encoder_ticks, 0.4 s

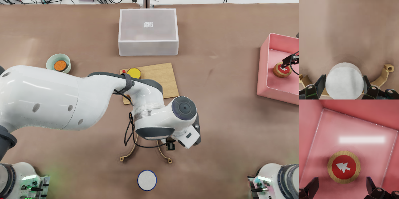R joints -33 14 13 -137 -3 158 -19, 507 -690 81, 12 1 -99, 6 -100 0, 84. L joints -59 38 -18 -102 14 137 7, 176 -90 46, -1 2 -100, -100 2 1, 66. Camera 19 -15 867, 37 1 -93, 0 -100 0
1671,2209,2199,490,2009,3845,1831,84,1380,2481,1848,883,2211,3602,2130,66

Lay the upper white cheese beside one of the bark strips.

1671,2209,2199,490,2009,3845,1831,85,1377,2487,1853,881,2219,3612,2114,66
